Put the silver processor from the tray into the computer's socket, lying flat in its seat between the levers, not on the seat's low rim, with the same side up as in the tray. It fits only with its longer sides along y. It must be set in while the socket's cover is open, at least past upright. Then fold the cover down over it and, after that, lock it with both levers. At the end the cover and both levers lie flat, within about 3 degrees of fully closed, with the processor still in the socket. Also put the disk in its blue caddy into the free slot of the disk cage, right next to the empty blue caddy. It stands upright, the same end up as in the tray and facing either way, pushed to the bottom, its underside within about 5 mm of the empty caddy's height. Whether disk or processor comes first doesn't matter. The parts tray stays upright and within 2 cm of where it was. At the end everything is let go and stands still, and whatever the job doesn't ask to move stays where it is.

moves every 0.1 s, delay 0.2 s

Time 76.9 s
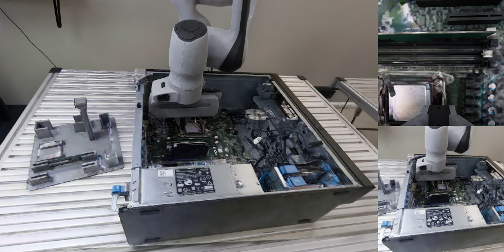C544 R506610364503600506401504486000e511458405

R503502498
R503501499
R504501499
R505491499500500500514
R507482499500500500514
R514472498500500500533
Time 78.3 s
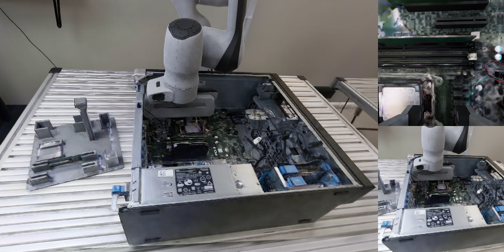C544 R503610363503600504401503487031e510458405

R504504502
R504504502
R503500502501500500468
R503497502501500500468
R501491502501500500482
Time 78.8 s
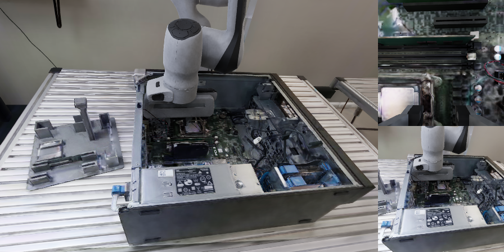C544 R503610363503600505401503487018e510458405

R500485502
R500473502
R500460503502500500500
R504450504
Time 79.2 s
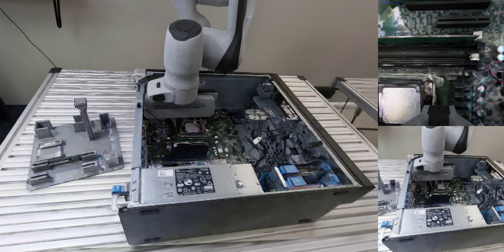C544 R503610363503600505401503486000e510458407

R509443506501501500500
R519446507
R500500500500500500500
R500500500
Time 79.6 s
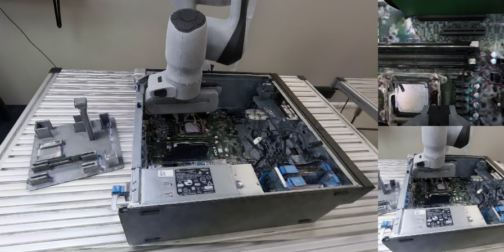C544 R505604362503600508401504485000e511455412

R498501501
hold
hold
R499498501
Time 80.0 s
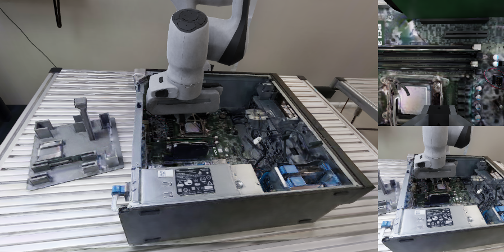C544 R505604361503600508401504485000e512455412

R499498501
R499498501
R499498501
R499498501
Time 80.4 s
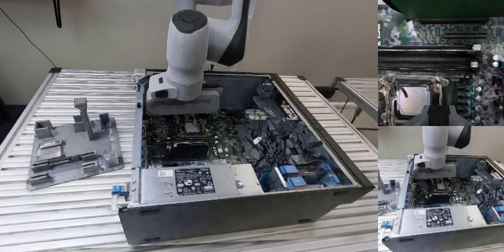C544 R505604361503600508401504485000e512455412

R500498501
R500498501
R501498501
R501498501
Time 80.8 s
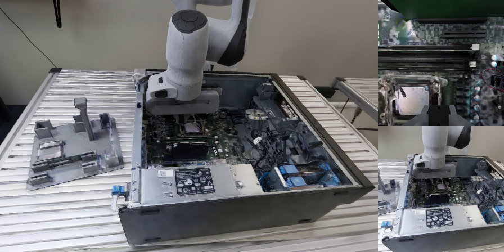C544 R505604361503600508401504485000e512455412

R502495502498500502500
R504492503497501505500
R505486504497501507500
R506481506496502508500
R507473509496501507500
R507467511497501505500
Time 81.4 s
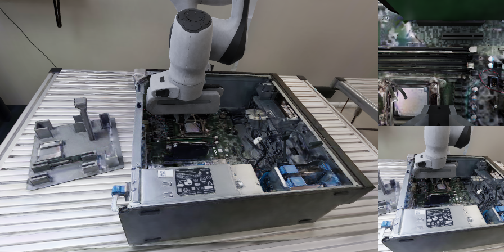C544 R505603360497600508401498485000e512454414

R513465514498501501500
R519465515498501498500
R525474515498501496500
R527484515499501496500
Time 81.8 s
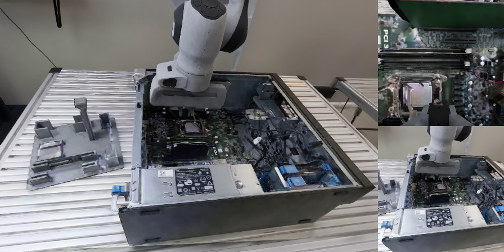C544 R507595361494600507401495485000e511451423

R526492514500502496500
R520497512500502497500
R516500510
R513501508500501498500
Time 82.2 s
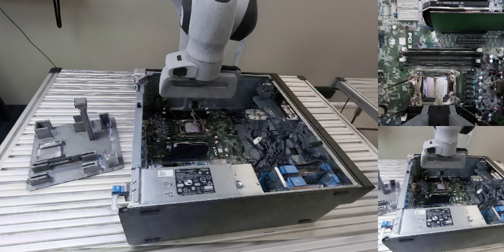C544 R514591364498600506401499485000e511450431

R513501507
R513501507499501497500
R512502507
R512503507499500498500
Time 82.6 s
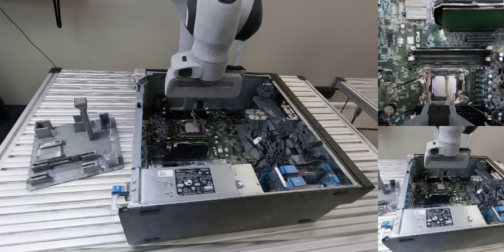C544 R518591364500600507401501487000e511450431

R509502506
R506502505
R504502504
R502502504
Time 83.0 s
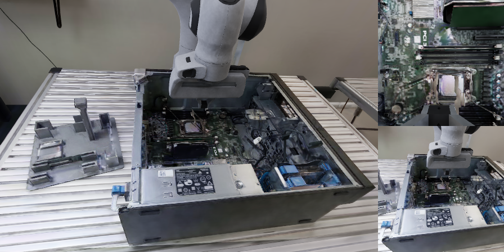C544 R520592365502600507401503487000e512450431

R502502503
R502502503
R501501503
R500501503
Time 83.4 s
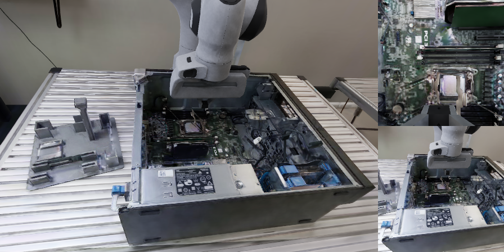C544 R521592365502600507401503486000e512450431

hold
hold
R498499499
R499499499
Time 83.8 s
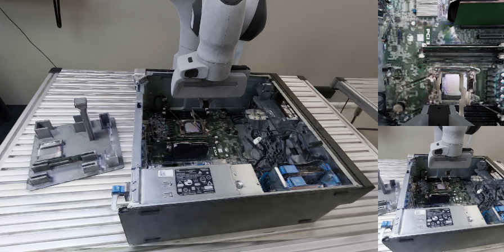C544 R521592366502600506401503486000e512450431

hold
hold
hold
R499505498
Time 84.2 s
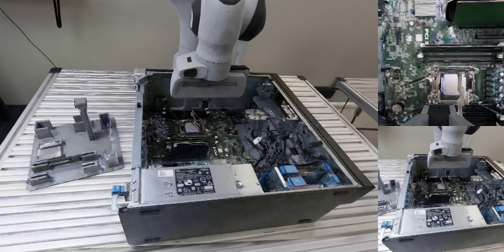C544 R521592366502600506401503487000e512450430

R497511498501500499500
R493515498
R490520498
R487521498
R485521497
R483519496
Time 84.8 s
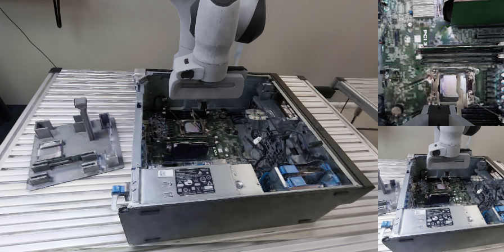C544 R519594366504600505401505488000e513450428

R482518494
R482517493
R482518492
R482519491
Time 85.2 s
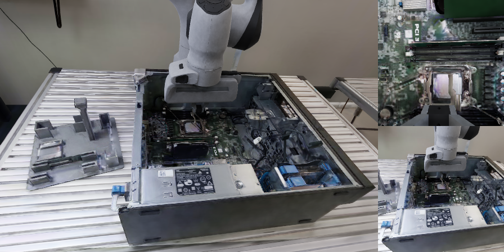C544 R516598367504600506401505488000e514451423

R483519491
R487517492502498502500
R489516492502498502500
R491516493
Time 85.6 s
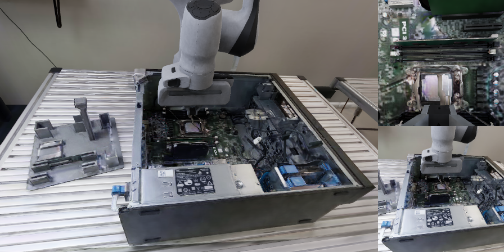C544 R512601366504600506401505488000e515452419

R491515493
R493514493
R493514493
R493515493
